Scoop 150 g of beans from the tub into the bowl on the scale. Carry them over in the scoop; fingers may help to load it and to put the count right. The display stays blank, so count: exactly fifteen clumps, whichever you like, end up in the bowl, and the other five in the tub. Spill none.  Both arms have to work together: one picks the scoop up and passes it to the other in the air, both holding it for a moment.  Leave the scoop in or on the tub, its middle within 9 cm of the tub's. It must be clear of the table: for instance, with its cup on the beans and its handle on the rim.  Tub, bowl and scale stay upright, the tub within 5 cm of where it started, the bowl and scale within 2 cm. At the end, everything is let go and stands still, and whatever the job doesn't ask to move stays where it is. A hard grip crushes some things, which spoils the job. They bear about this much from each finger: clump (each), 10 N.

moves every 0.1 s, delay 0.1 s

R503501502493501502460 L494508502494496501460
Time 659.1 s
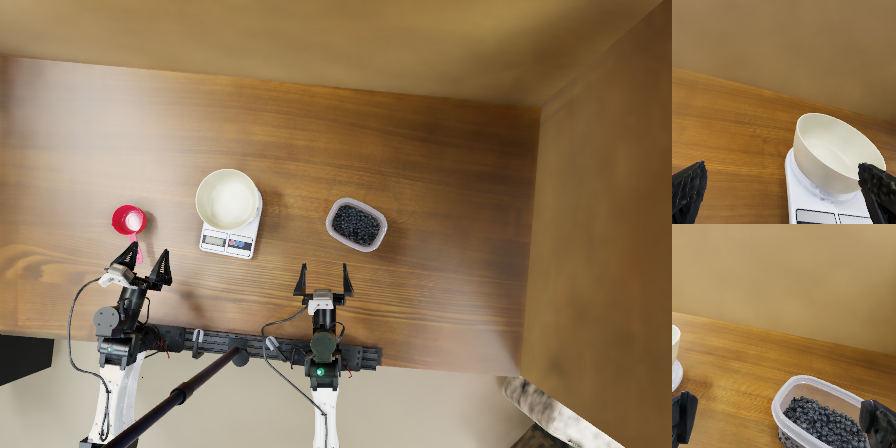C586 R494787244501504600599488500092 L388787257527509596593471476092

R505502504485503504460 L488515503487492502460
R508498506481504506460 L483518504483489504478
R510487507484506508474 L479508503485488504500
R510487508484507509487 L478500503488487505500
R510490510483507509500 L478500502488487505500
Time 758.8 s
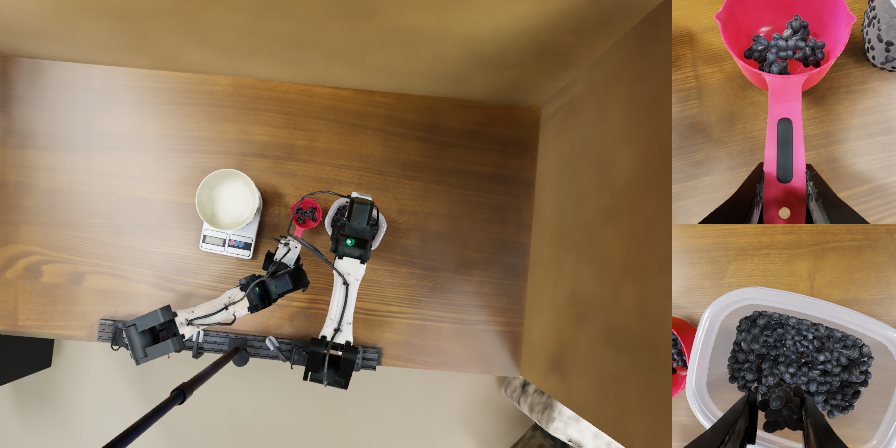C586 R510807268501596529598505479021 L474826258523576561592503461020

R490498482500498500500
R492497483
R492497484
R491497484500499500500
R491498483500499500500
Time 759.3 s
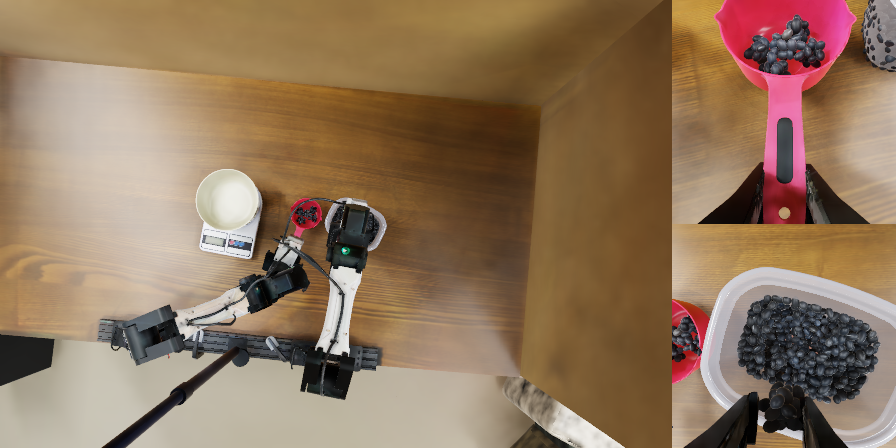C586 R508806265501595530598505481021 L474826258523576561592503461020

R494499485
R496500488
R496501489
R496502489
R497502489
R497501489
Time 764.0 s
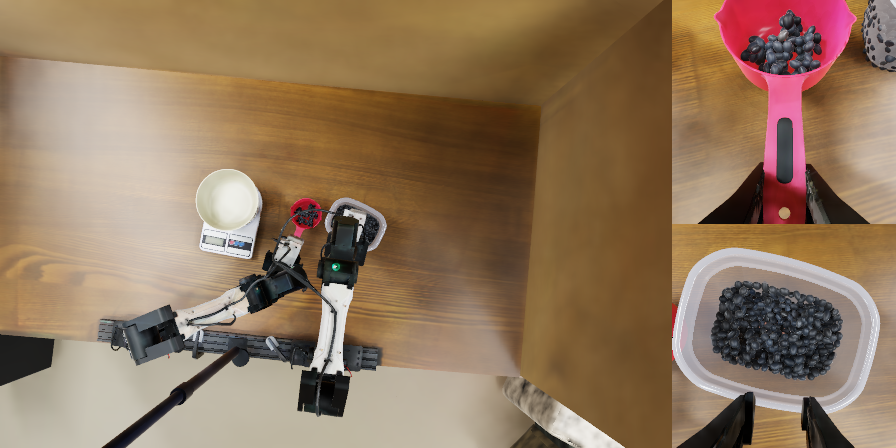C586 R512804259518593533596490475025 L474826258523576561592503461020

R516498497501499495500
R515498498501499495500
R512498499501499495500
R510499500500499496500
R509499501500500497500
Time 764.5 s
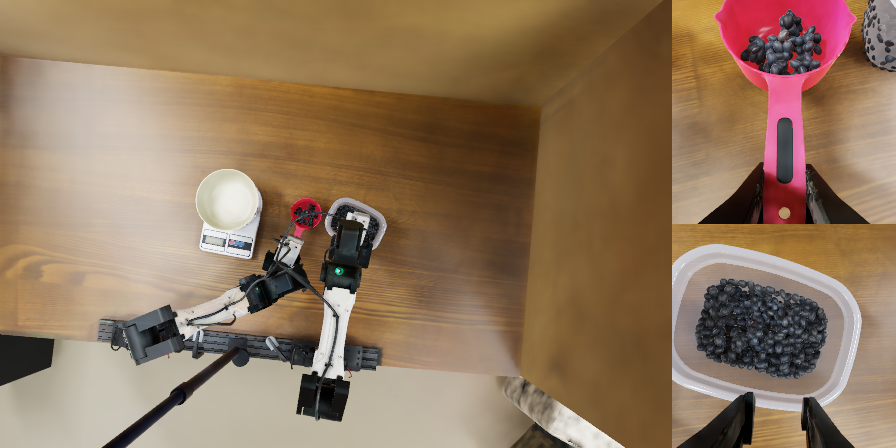C586 R514804258520592534596487476025 L474826258523576561592503461020

R508499501
R508499501
R508499501
R507499502
R504500501
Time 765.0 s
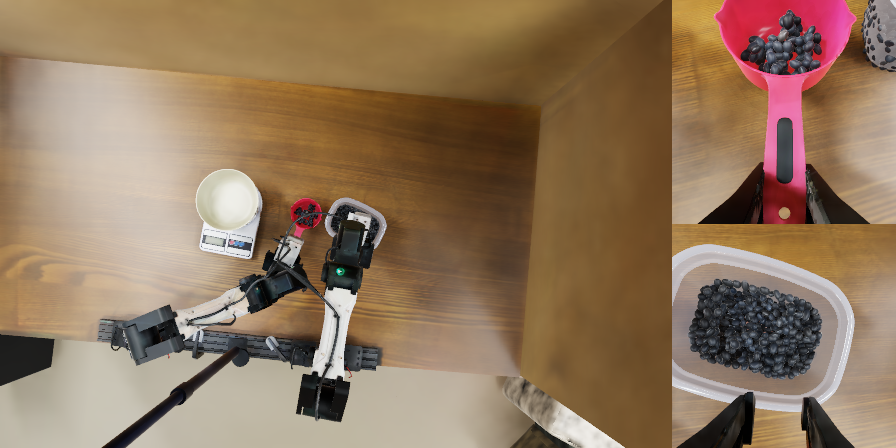C586 R516804258522592534596486475025 L474826258523576561592503461020

R502500501
hold
hold
hold
R502512509496500501500
R504525518493500502500
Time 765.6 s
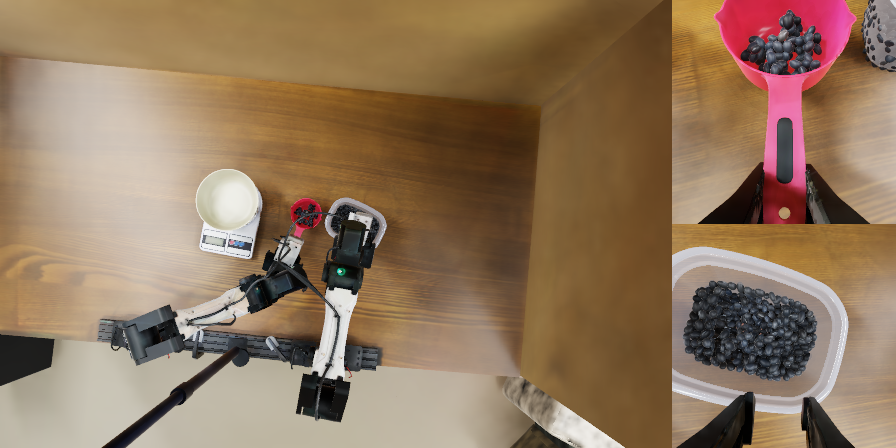C586 R516805258523592533596485476025 L474826258523576561592503461020

R503521517493500502500
R504519520494500501500
R505518526495500501500
R504515522495500501500
R504518517494500502500
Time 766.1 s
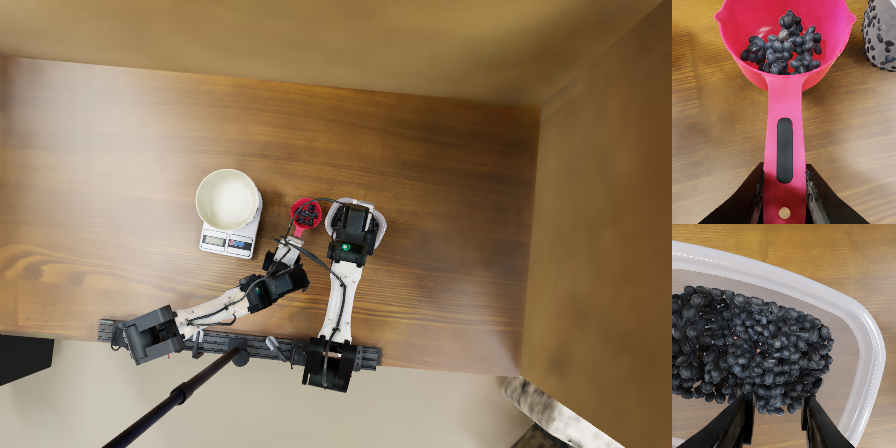C586 R518817265520596521596484477025 L474826258523576561592503461020

R505515517495501501500
R505514515496501501500
R502509508497501501500
R501501505
R501497506
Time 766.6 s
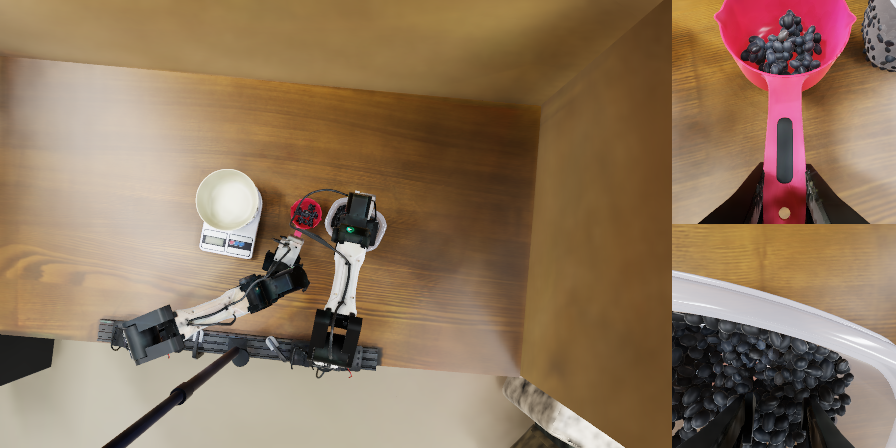C586 R519822268519597516596484478025 L474826258523576561592503461020

R501497505
R500498504
R500498504
R501505504498500501500
R502512503496500501500
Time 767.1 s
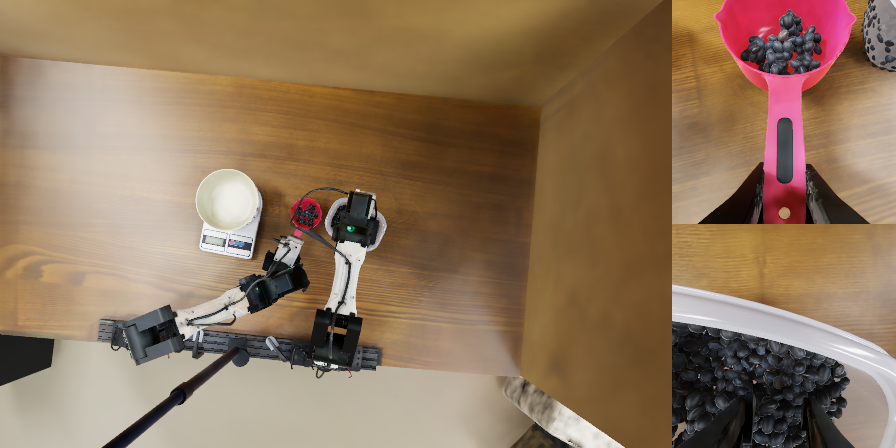C586 R520822269520597516596484478025 L474826258523576561592503461020

R502512501497501501500
R501511500497500501500
R501508502498500501500
R502510502497500501500
R502510502
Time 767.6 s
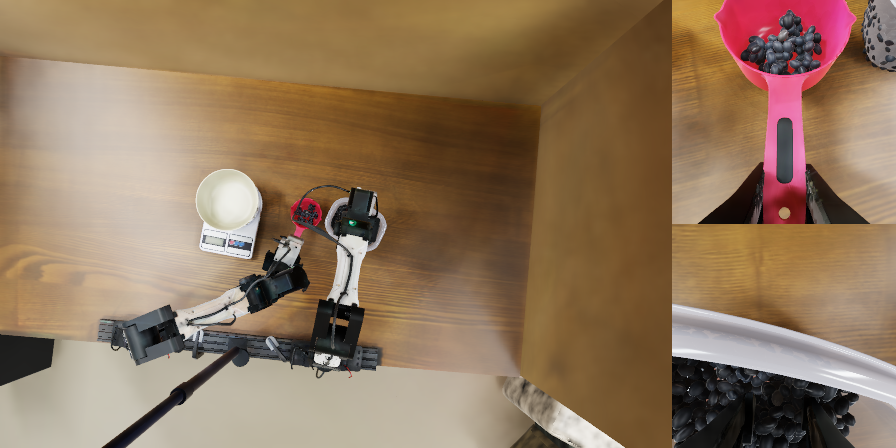C586 R520825269519598511596484478025 L474826258523576561592503461020

R499510503
R497511503499499501500
R494512504498498501500
R494512504
R495512504
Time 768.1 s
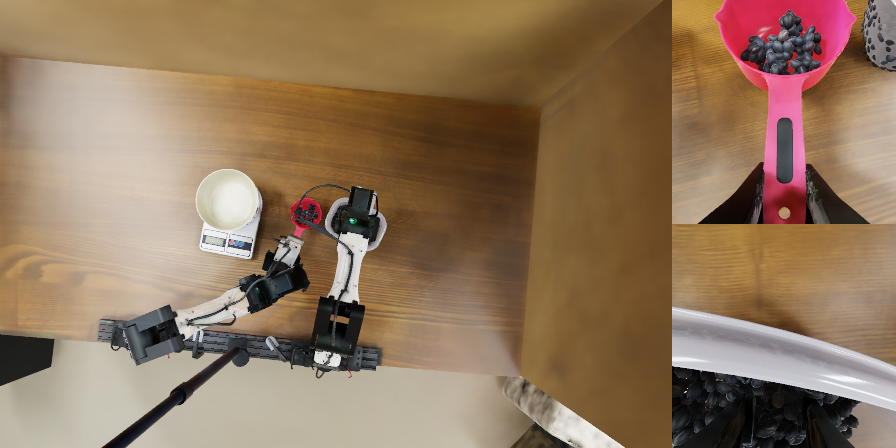C586 R520826269518598510596484478025 L474826258523576561592503461020

R496511503
R496511503
R496511503
R496511503499499501494
R496511503499499501494
R495511503
R495511503
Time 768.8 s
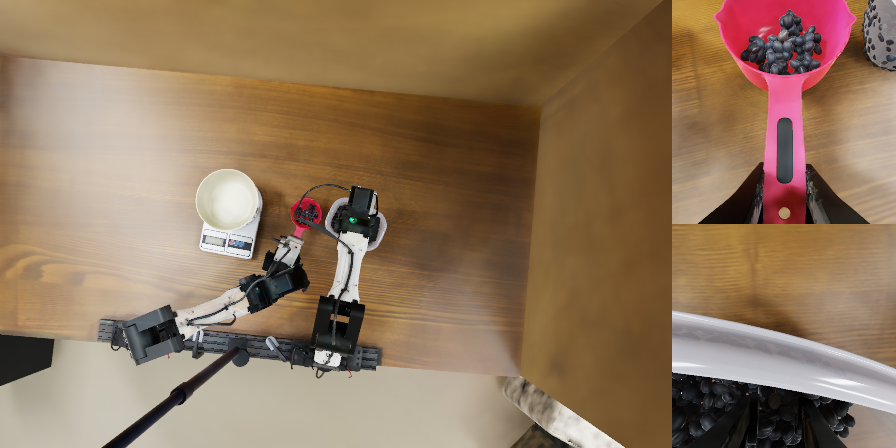C586 R521826269519598509596483478020 L474826258523576561592503461020

R494511503
R494511503
R494511503
R494511503
R494511503
R494511503
R494511503
R494511503
R494511503
R494511503
R494511503
R494511503
R494511503
R494511503
R494511503
R497503502502498501506
R499494500504498501506
R500493495504498501500
R501493490503499500500
R501498490501500501500
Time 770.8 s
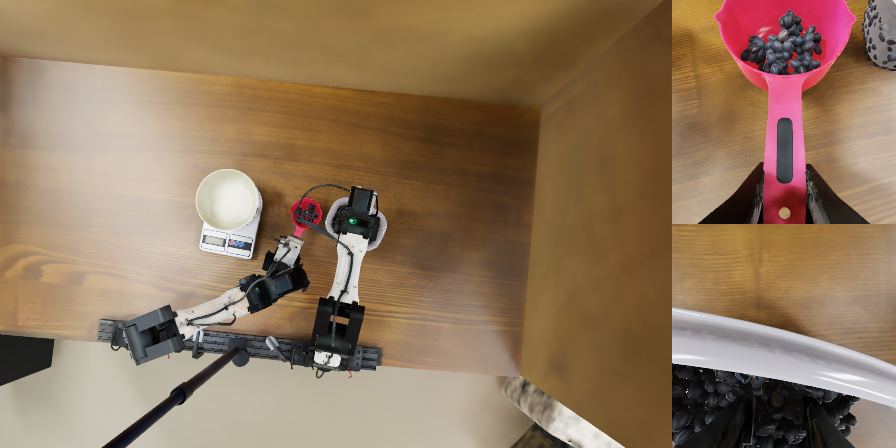C586 R521825269519597512596483478025 L474826258523576561592503461020

R499503493
R499506495499499501500
R498509495498499502500
R498511495497500502500
R499514496496500502500
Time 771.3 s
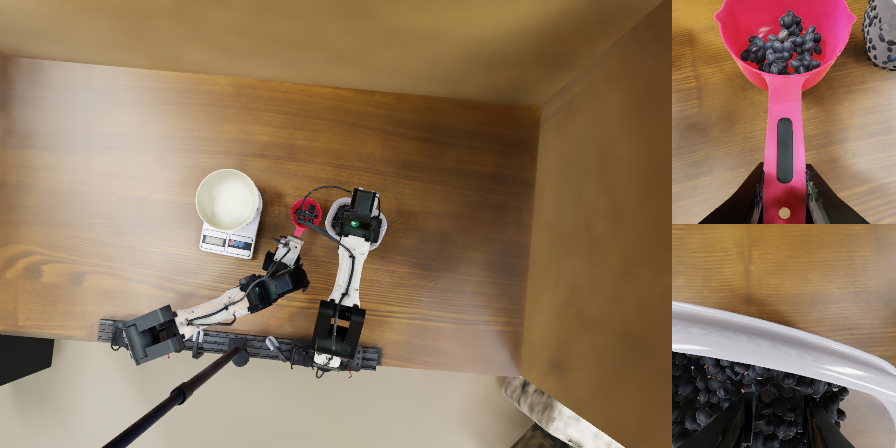C586 R522825269519597512596483478025 L474826258523576561592503461020

R499513496496500502500
R499509497
R499506497
R499506497
R499505497
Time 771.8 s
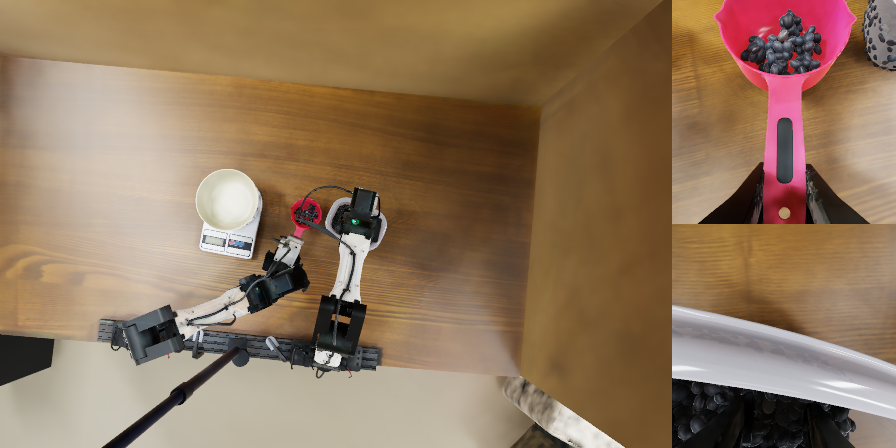C586 R521827269519598510596484478025 L474826258523576561592503461020

R499505497499500501494
R499505497499500501494
R500505497
R500504497
R500504497
R500504497
R500503497
R500503497
R499503497
R499503497
R499503497
R499502497
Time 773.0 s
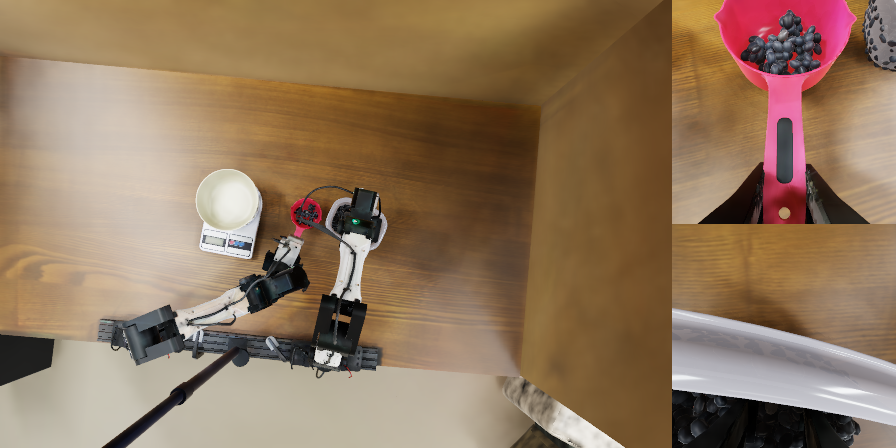C586 R521828269518598510596485478022 L474826258523576561592503461020

R499502497
R499502498
R499502498
R499502498
R499502498
R499502498
R499502498
R499502498
R499502498
R499497499500499500500
R498493499501499500500
R496482499504499499500
R495472499507498498500
R492456497512497497500
R490441499517497496500
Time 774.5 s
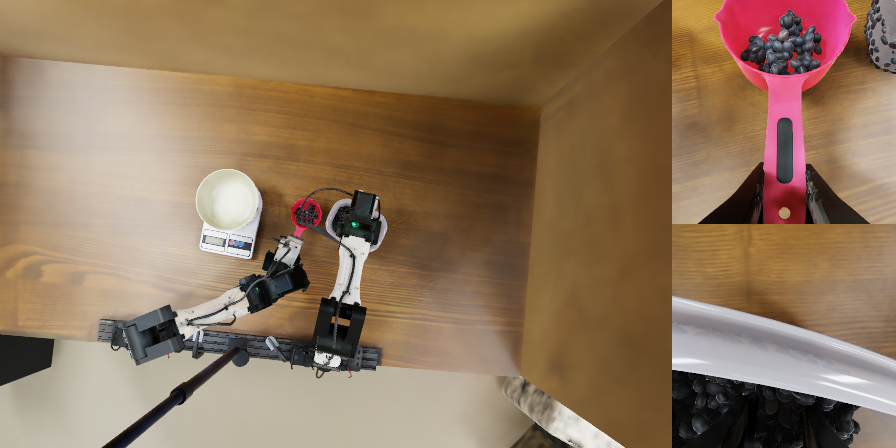C586 R521826266518598511596485478022 L474826258523576561592503461020

R484438496519495496500
R476443492518493497500
R475459491514492498500
R480469496511493498500
R485475499509495499500
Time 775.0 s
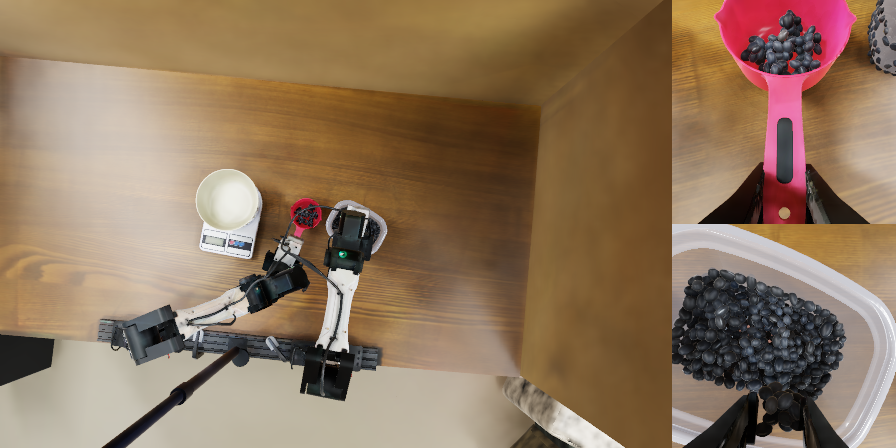C586 R514813259520595525597484482022 L474826258523576561592503461020

R487477502508496499500
R489476503508496499500
R489476504508496499500
R490476503508496499500
R490477502508497499500
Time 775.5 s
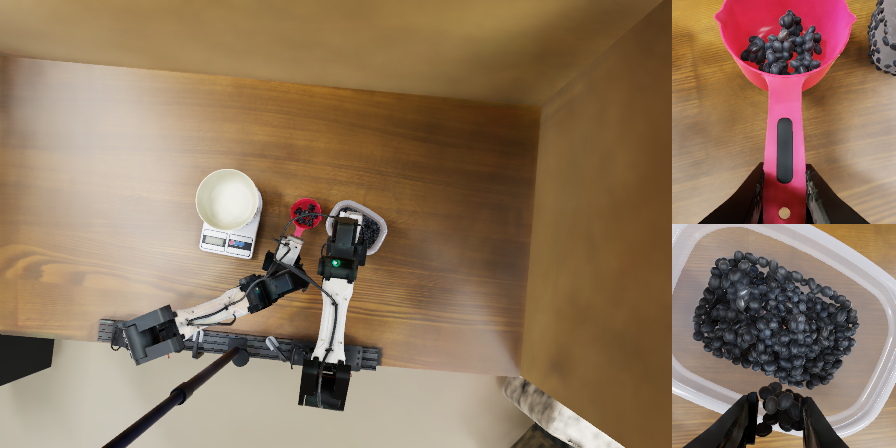C586 R511812256519594527598484485022 L474826258523576561592503461020

R491477503508497499500
R493479504507498499500
R494481505507498499500
R495481506507498500500
R495481506506498500500
